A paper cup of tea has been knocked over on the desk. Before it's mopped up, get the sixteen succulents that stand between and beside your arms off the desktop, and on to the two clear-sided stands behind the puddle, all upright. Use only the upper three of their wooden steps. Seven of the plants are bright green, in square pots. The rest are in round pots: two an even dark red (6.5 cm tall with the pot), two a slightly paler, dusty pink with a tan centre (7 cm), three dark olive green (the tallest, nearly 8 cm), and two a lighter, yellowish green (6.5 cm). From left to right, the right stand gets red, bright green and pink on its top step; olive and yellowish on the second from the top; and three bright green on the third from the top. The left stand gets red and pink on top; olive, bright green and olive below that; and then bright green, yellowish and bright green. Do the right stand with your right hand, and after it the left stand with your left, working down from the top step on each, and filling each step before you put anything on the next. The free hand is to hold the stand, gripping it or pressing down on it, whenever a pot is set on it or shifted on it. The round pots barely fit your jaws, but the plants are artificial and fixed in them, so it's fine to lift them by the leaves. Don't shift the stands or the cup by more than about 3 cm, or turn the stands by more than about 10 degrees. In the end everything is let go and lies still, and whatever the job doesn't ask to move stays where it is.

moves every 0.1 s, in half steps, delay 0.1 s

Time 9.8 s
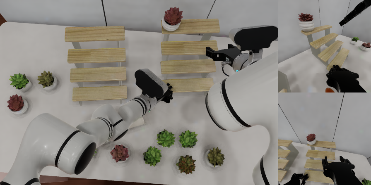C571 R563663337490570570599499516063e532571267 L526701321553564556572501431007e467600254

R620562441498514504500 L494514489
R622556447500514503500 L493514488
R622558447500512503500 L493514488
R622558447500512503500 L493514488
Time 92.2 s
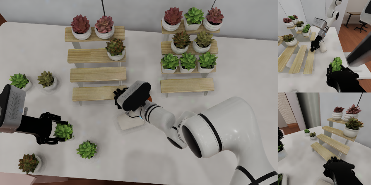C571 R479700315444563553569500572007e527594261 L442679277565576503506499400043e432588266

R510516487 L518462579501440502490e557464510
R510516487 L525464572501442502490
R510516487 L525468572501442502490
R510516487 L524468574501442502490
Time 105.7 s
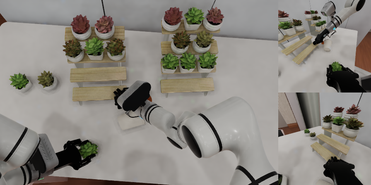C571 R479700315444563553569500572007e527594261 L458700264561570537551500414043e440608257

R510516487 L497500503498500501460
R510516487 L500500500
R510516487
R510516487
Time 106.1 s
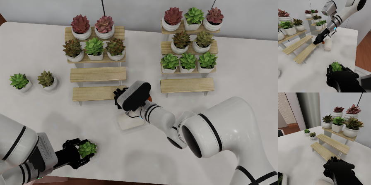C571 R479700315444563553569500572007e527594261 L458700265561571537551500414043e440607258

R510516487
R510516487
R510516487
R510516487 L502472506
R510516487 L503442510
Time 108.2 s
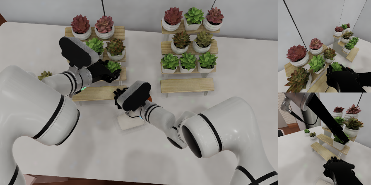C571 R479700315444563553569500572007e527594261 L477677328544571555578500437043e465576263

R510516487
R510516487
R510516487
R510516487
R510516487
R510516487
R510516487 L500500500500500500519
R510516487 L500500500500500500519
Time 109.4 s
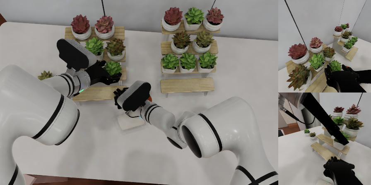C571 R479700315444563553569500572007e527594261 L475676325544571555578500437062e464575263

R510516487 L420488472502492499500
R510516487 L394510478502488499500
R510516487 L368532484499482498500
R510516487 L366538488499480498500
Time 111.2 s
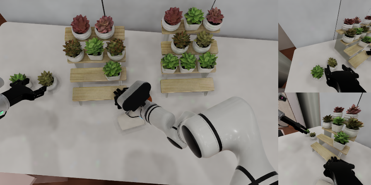C571 R479700315444563553569500572007e527594261 L410691317529571565592499460062e424595262

R510516487
R510516487
R510516487 L506518521
R510516487 L514534540
R510516487 L522540539
R510516487 L519538533500502500500
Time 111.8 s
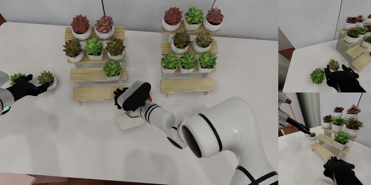C571 R479700315444563553569500572007e527594261 L411694323528570565592500460062e423598261

R510516487 L513530523
R510516487 L509524514
R510516487 L504514505498500501460
R510516487 L504506499500500500460
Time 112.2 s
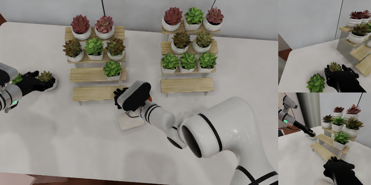C571 R479700315444563553569500572007e527594261 L414699328529570565591500459049e422602259

R510516487 L503502497500500500460
R510516487 L502504499500500500460
R510516487 L502504499500500500460
R510516487 L502504499500500500460
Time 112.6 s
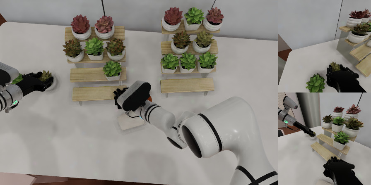C571 R479700315444563553569500572007e527594261 L414699328529570565591501459041e422602259

R510516487 L502502496
R510516487 L502502496
R510516487
R510516487
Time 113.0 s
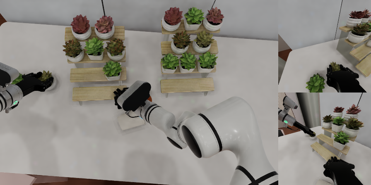C571 R479700315444563553569500572007e527594261 L414699328529570565591501459041e423601259

R510516487
R510516487
R510516487 L505472496
R510516487 L507444496
R510516487 L531398500
R510516487 L552372494503498500490
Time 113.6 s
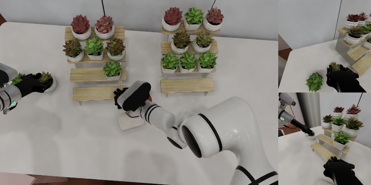C571 R479700315444563553569500572007e527594261 L415693325528572564591500459041e428595262

R510516487 L589378492
R510516487 L612396489
R510516487 L634438494e634452487
R510516487 L642468506504500499490e640474469
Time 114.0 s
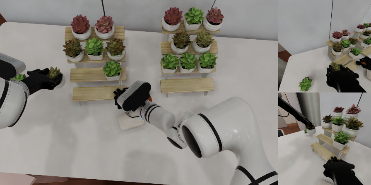C571 R479700315444563553569500572007e527594261 L436672321527571565592500462041e450578266

R510516487 L633496521
R510516487 L604508536
R510516487 L567512541
R510516487 L541518531
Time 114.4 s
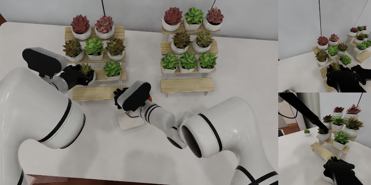C571 R479700315444563553569500572007e527594261 L457674324528571565592500461041e467576262

R510516487 L516518520
R510516487 L509516511e485500507
R510516487 L501506507e484494508
R510516487 L494502502
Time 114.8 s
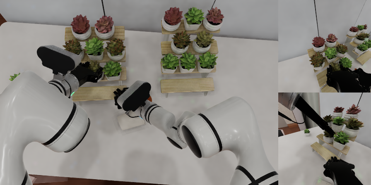C571 R479700315444563553569500572007e527594261 L461677328528570566592501460042e468577261

R510516487 L494502499
R510516487 L494502499
R510516487 L494502499
R510516487 L494502499
R510516487 L494502499
R510516487 L494502499
R510516487 L494502499498498501514
R510516487 L494502499498498501514
R510516487 L491492489498498501512
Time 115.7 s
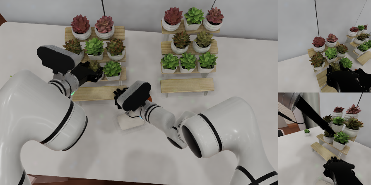C571 R479700315444563553569500572007e527594261 L461677328528570565592500461047e467576261

R510516487 L492476484
R510516487 L477468472502498499500e489472506
R510516487 L464466462502494499500e484474508
R510516487 L419488468502474499500
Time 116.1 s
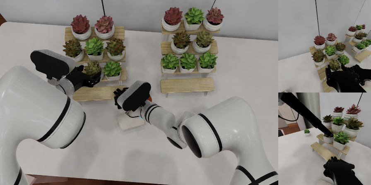C571 R479700315444563553569500572007e527594261 L456674320526571565593500462054e466574262

R510516487 L390510476503460500500
R510516487 L372530483500444500510
R510516487 L373538490502436499510
R510516487 L374538494501434502506
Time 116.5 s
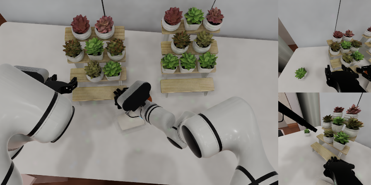C571 R479700315444563553569500572007e527594261 L435677317505571571600500493060e463576264

R510516487 L375538496501434502500
R510516487 L373538500501438502500
R510516487 L367542495500440500500
R510516487 L388536496500460500500
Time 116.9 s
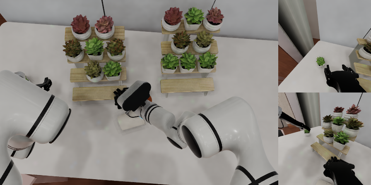C571 R479700315444563553569500572007e527594261 L409686316473570566593501538063e459582264

R510516487 L411528498502478499500
R510516487 L450514499502488499500
R510516487 L480502498
R510516487 L498494507
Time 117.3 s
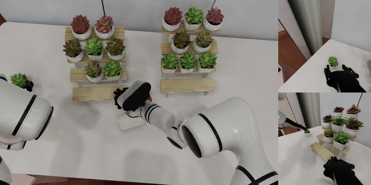C571 R479700315444563553569500572007e527594261 L395691315463571560586501551063e452586265

R510516487 L499494506
R510516487 L499494506
R510516487 L499496506
R510516487 L498496504
R510516487
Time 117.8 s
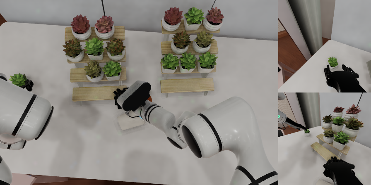C571 R479700315444563553569500572007e527594261 L395691315463570561586500552063e452586265

R510516487
R510516487
R510516487
R510516487 L490516519
R510516487 L478534536
R510516487 L472540536
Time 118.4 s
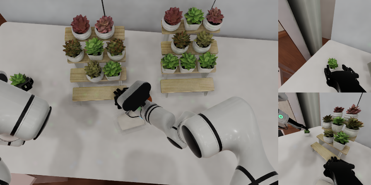C571 R479700315444563553569500572007e527594261 L394692319463570561586500552063e450588265

R510516487 L476540527
R510516487 L484530518
R510516487 L489524512
R510516487 L493514504498500501460
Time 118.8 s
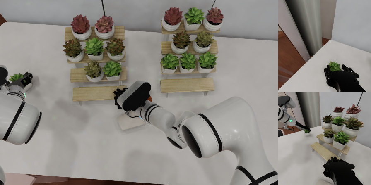C571 R479700315444563553569500572007e527594261 L389698325463570561586500552063e445593264

R510516487 L497504497498500501460
R510516487 L502502496499502498460
R510516487 L502502499500502500460
R510516487 L499502498498500501460
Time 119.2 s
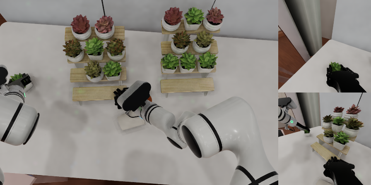C571 R479700315444563553569500572007e527594261 L389699326463570561586500552043e444594264

R510516487 L500502497498500501460
R510516487
R510516487
R510516487
R510516487
R510516487 L504474499
R510516487 L510448497
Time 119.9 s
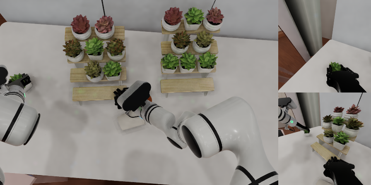C571 R479700315444563553569500572007e527594261 L389699325463571560586501552043e445593265

R510516487 L534416501503514500490
R510516487 L564404497504528499490
R510516487 L586414489504546499490
R510516487 L601426488504558499490
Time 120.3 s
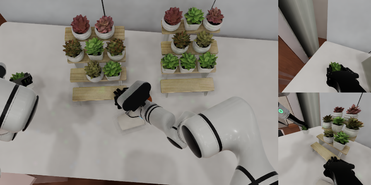C571 R479700315444563553569500572007e527594261 L399685321473571565593501538043e448580267

R510516487 L606446481502560499490
R510516487 L607452483502560499490
R510516487 L614466500502556499490
R510516487 L622476517502552499490e538492492
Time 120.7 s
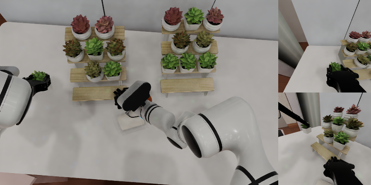C571 R479700315444563553569500572007e527594261 L425674317507571570600500490043e451574267

R510516487 L606488535502534499490e552496488
R510516487 L589504543502516499490
R510516487 L556512537501506502490
R510516487 L533516528
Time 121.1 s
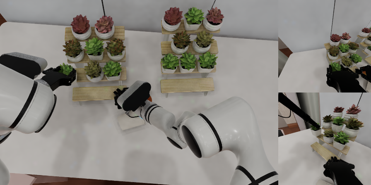C571 R479700315444563553569500572007e527594261 L443674324519571568596500474043e458574265

R510516487 L514518517
R510516487 L509516511
R510516487 L499508506500498500515
R510516487 L497502503500498500515
